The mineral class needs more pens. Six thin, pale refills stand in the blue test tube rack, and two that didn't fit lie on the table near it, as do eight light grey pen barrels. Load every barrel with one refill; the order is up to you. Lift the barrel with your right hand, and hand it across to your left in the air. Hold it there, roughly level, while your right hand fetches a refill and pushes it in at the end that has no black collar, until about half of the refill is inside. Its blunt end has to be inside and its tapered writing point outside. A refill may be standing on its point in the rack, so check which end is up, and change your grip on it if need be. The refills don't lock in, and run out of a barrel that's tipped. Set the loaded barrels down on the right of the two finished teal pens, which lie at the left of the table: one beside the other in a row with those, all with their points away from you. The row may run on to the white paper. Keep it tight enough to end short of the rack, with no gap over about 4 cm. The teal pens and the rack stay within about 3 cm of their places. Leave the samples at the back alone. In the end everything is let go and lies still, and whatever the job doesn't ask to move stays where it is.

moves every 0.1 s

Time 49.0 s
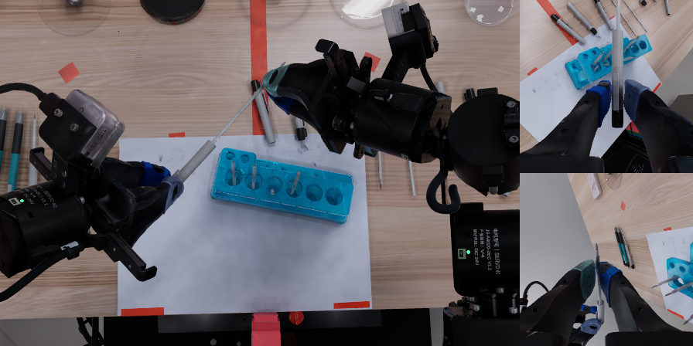C582 R501629291419546536536588469002e547612218 L483629268569564533568458440009e435603199

R496500495
R492500491
R486500485
R483500482
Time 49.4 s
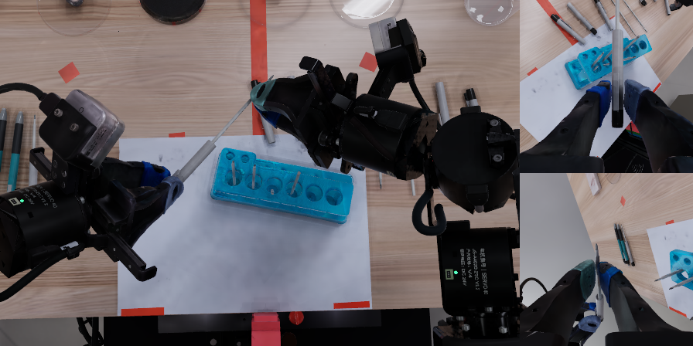C582 R497629287419546537536588469002e545612214 L483629268569564533568458440009e435603199

R485500483
R488499487
R495499494499501500518
R498499498499500501518e506500499
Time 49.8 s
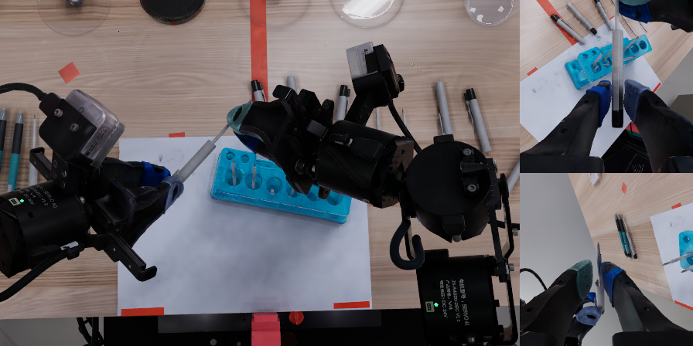C582 R493629282419546536535588468012e544612210 L483629268569564533568458440009e435603199

R509497499500500500513e512500500
R517495497
R528494497501501496505 L496503500500499501491
R535498495500501494500 L492505500501497502491
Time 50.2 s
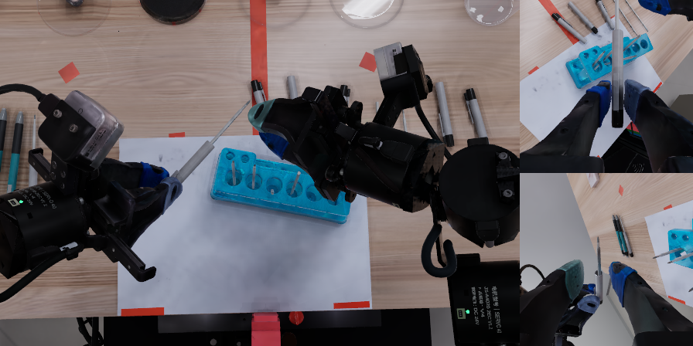C582 R501627281420548537538587469022e549612209 L482629268568565534569459441009e435602198

R534499496500502494500 L491505500501496502491
R533506496499502491500 L486508500501493504491
R533513496499502487500e510497493 L480511501502491505491
R531514496499503487500e507498493 L481511500502491504491
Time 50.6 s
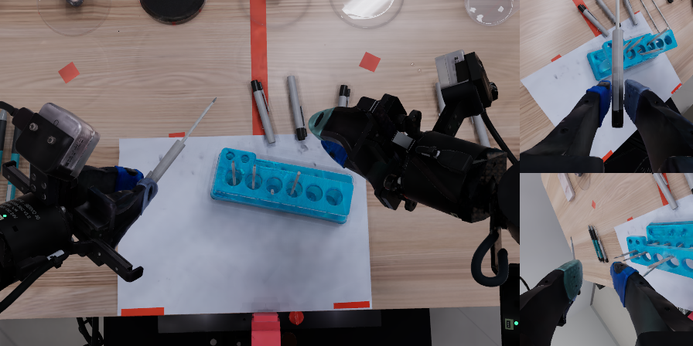C582 R513630280428558538548581467024e555611207 L476633268561568541576464447009e435601194

R530513496500503488500 L479512500502490505491
R533515496500502486500 L476514500502488506491
R531514497499502487500 L477513499501489505491
R530514497500503487500 L477514499501489505491
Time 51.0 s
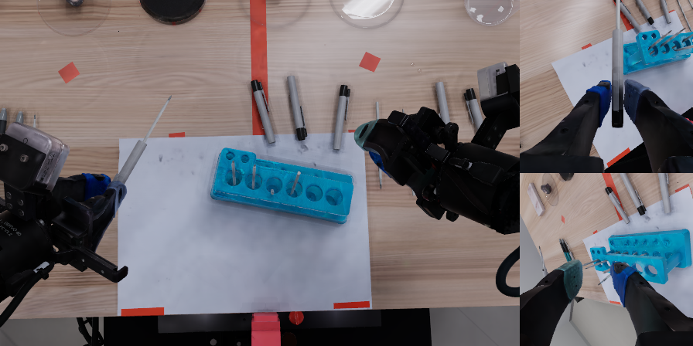C582 R526636279443571541562570464024e560609204 L466638268547571553587473458009e438600187

R533515496500503486500 L474516500502488506491
R530514496499502487500 L477515499501489505491
R531514497500502487500 L476515499501489505491
R533515496500503486500 L474516500502488506491
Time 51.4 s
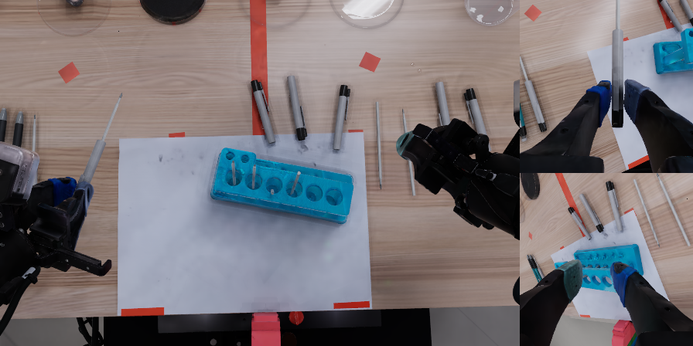C582 R537641278456579543571560463024e564607202 L458642269534572560593481470009e440599184

R531515496499503487500e500498494 L476516499501488506491
R531515496499503487500e498499496 L477519499502488505491
R532516496499503487500 L476523499502488506491
R528515496499503488500 L478524497501489505491
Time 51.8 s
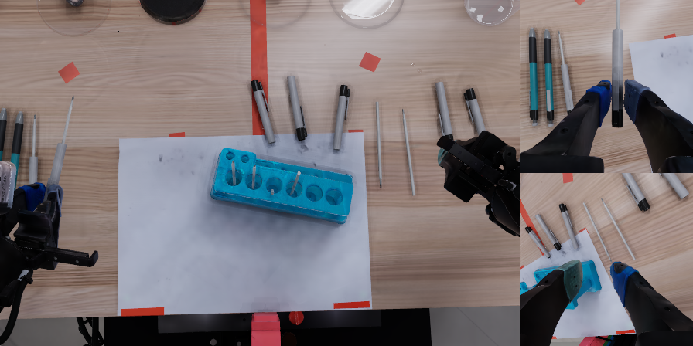C582 R551648276477587544580543459024e564606199 L446651269514572568599492487009e445600182

R529515496499503487500 L483526498501490504491
R530516496499503486500 L485531499501490504491
R526514496499502488500 L488528500501492503491
R524516496498502487500 L492522501501494502491
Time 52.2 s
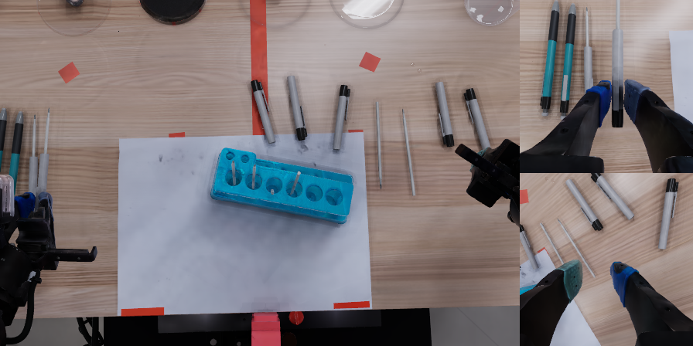C582 R562653276495589545585527455024e565605198 L440661268501572570600499500009e448602183

R525517496498502486500e493503499 L494516501501495502491
R520515496499502488500e491504499 L497512501501497501491
R515512498500503491500 L499506501
R513510499500502492500 L501502501
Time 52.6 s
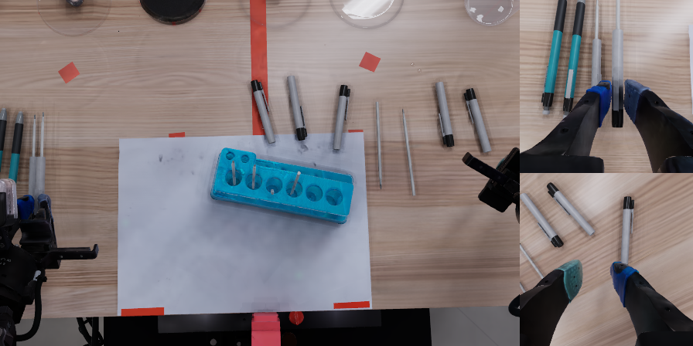C582 R571659275512589544587512452024e563606197 L438665268498571570600500503009e449603184

R510509498499501494500 L502501502
R509507499499501495500 L502500502
R508506500500502495500e491504502 L501500502
R505504501500501497500e490504502
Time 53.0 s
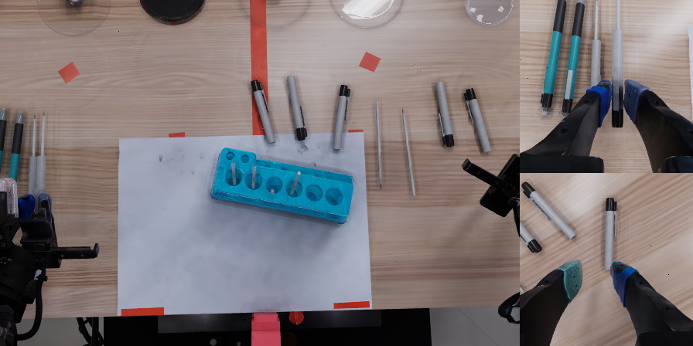C582 R574662273520588543587504451024e562606198 L438665268498571570600500503009e449604184

R504503501500501498500
R507502502500501496500
R506504502500501496500
R505504502501501497500
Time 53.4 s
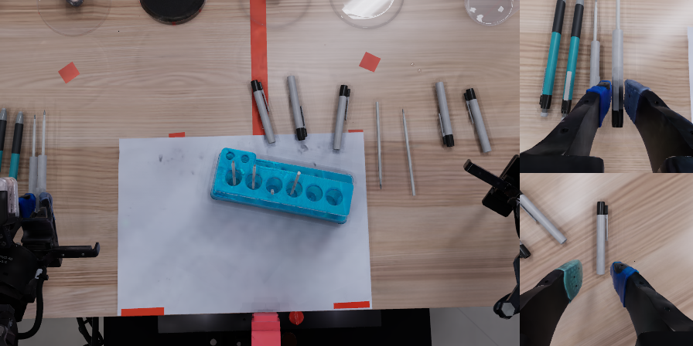C582 R576663274525587543587500450024e560607198 L438665268498571571600500503009e450604185

R503502501
hold
Re495502501
Re495502501
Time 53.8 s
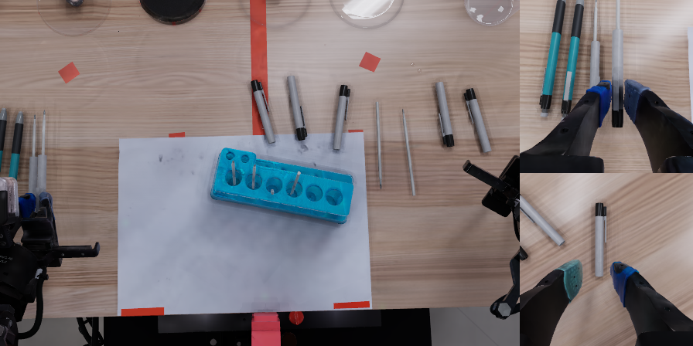C582 R577664274525587543587500450024e560607198 L438665268498571571600500503009e450604185

hold
hold
hold
hold
hold
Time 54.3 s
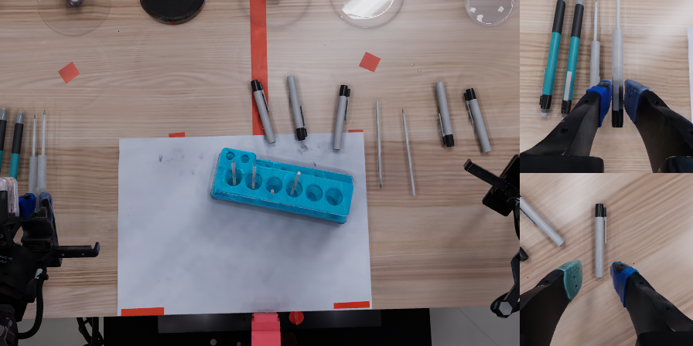C582 R577663274525587543587500450024e559607198 L438665268498571571600500503009e450604185

hold
hold
R499509501 L500507500
R499518501 L501514499
R499523499 L501518498
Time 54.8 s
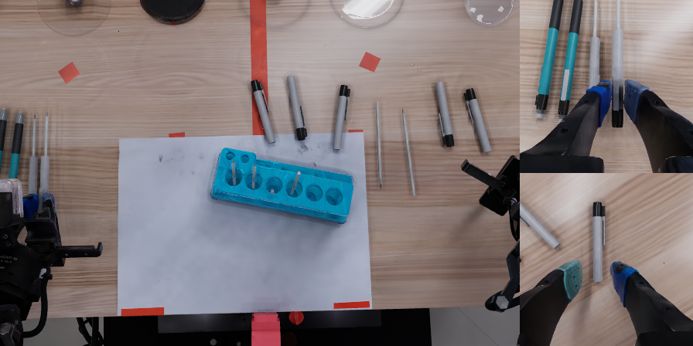C582 R577668274526586543586499450024e558608199 L438669268497570571600500503009e450605186

R499523499 L501519499
R499516499499500500494 L501513500
R499508500499500500494 L501507500
R499503502501500500479 L500502500499500500514
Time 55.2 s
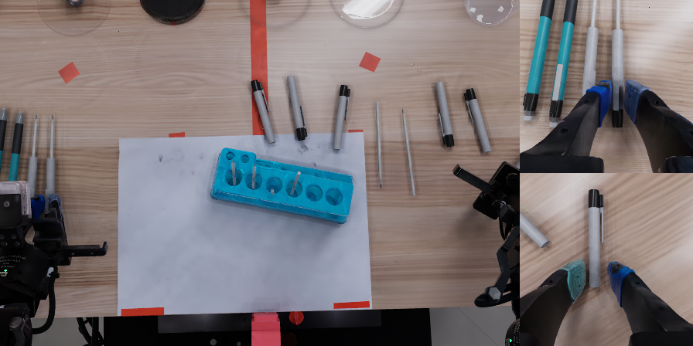C582 R577673274526587542586499449014e557609201 L438673268497570571600500504010e450606188

R499501501501500500481 L500502498
R498501500500500500492 L501501499
R499500500500500500492 L501501499499500500492
R498491500500499500492 L501493499499500500491
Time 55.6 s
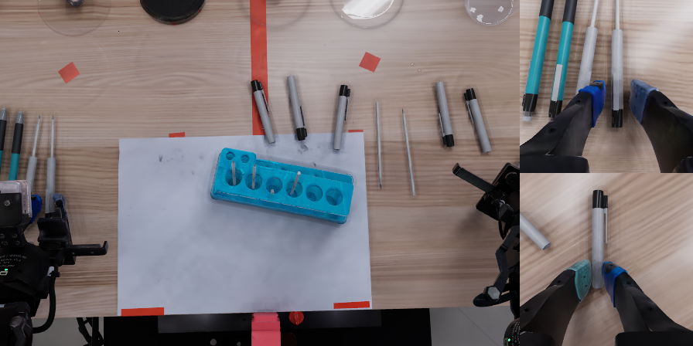C582 R577673274526587543586499449009e557609201 L439673268497571570600500504016e450606188

R498482500 L501485499499500500494
R497480500503493498492 L502473499501501499516
R498482500505488495492 L502465500501502499517
R497487498504489496492 L501468500501502500510
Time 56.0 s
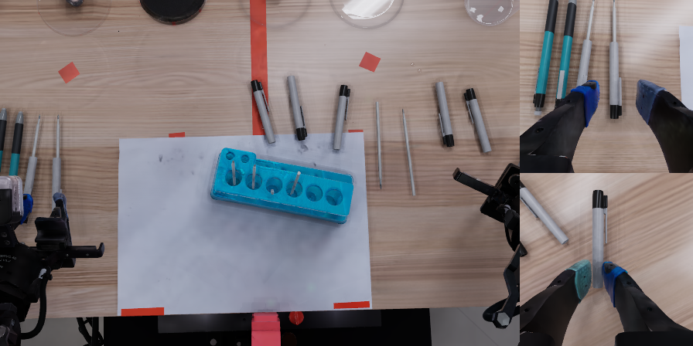C582 R575666274523584549591499458009e559607197 L440663268499572570600499502029e450603184

R496487499505488496492 L512472501500507497500
R496486500506486495492 L522475500498511494500
R496489498504489496492 L518478501499510496500
R495488499504488496492 L520479501499511495500
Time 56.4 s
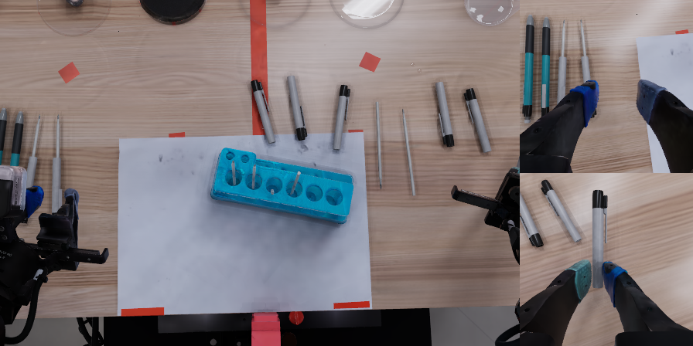C582 R573661275518579558596497474009e562604192 L448654268514573567599491489029e447601182

R494485500506485495492 L526479500498513493500
R496489499505488495492 L519483501499510496500
R496490498504489495492 L520483501499510496500
R494486499506485495492 L528480501498513493500
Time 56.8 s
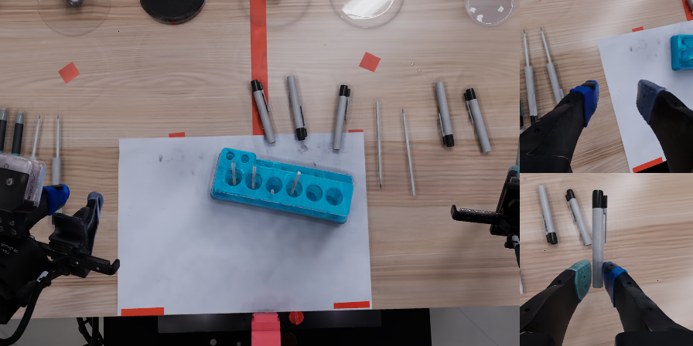C582 R571656275511573567599493492009e566600189 L458648268530574560595482475029e444600183

R496489499504488496492 L521482503500510495500
R496490498504489496492 L520482503500510495500
R494485500506486495492 L527480501498513493500
R496489499504489496492 L521482503500511495500
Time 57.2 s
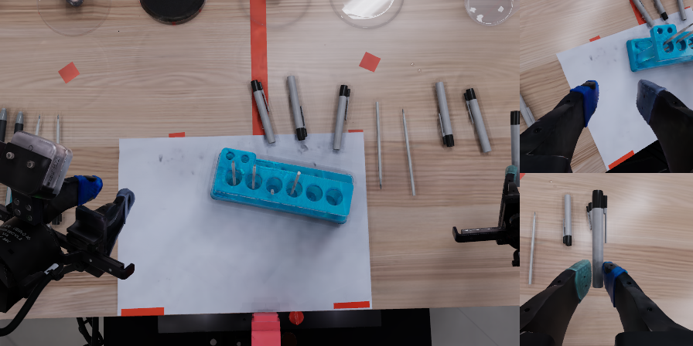C582 R569651275502568573599488509009e570596186 L467642268546572552588472461029e440601187

R495490500505488496492 L521482502500511495500
R491488500506485495492 L527480500498513493500
R493492499504489496492 L521482503500510495500
R489492501505488496492 L520483503500510495500
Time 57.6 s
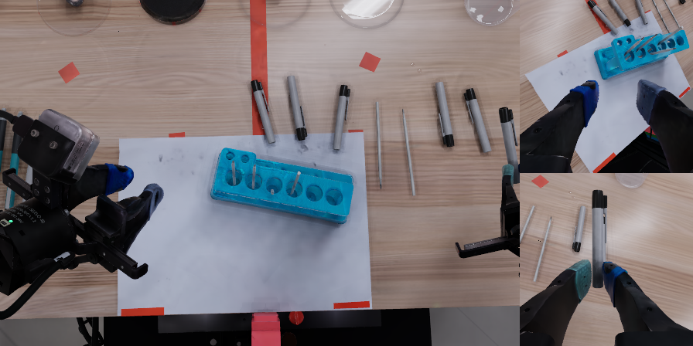C582 R566647276493562578595481524009e573593185 L476635268559569543578464450029e438602193

R484491502507484495492 L525481500498513494500
R479492502507482494492 L521483502500511495500
R477494503506481494492 L514487502501507496500
R476494504506481494492 L507494500500503498500
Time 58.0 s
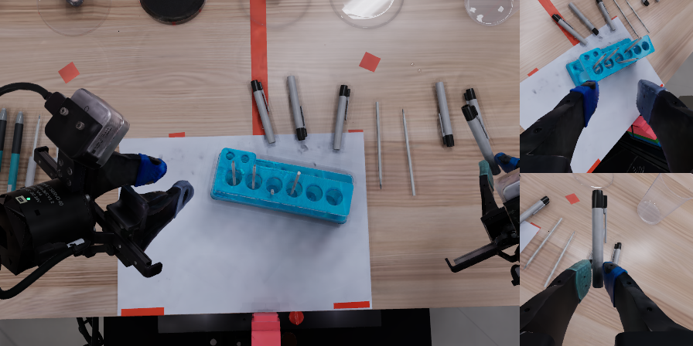C582 R557644277477555580584470545009e577591187 L484630269569564534569458441029e436604199

R476493505508482494492 L502498501
R475493505508482495492
R476495505507481495492
R477494505507481494492
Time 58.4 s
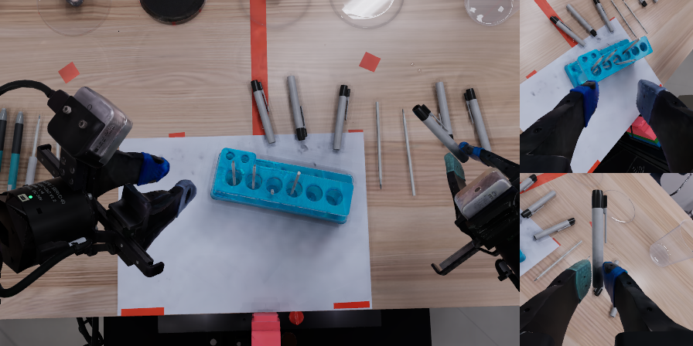C582 R547641279460549578567458561009e580591191 L484630269569564534568458440029e436604199

R477494505507482494492
R476493505508482495492
R476493505508481495492
R476493505508481494492
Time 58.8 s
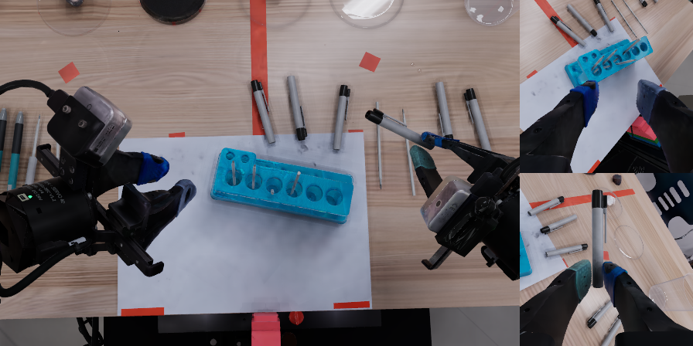C582 R537639281444544570546446571009e582592198 L484630269569564534568458440029e436604199

R477493505508482494492
R476493505507482495492
R477494505507482494492
R477493505508482494492
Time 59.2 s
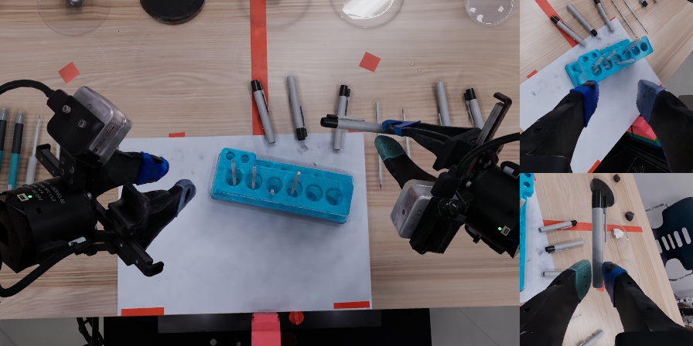C582 R527636282431542559522435573009e583594205 L484630269569564534568458440029e436604199

R477493505508481495492
R477493505508481495492
R478493506508482494492
R477493505508482494492
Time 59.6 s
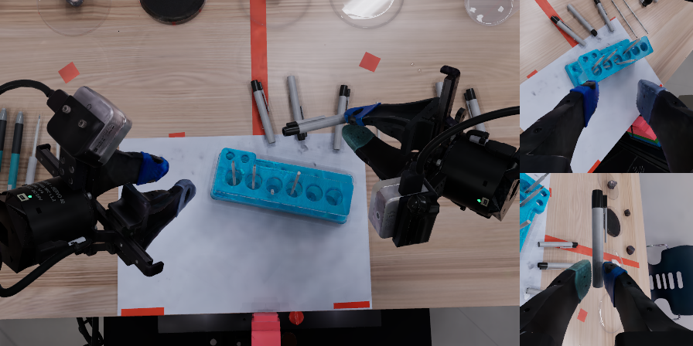C582 R518634284421543543497427568009e583596215 L484630269569564534568458440029e436604199

R476493505508482495492
R476493505507482495492
R477493505507482495492
R477493505508482495492
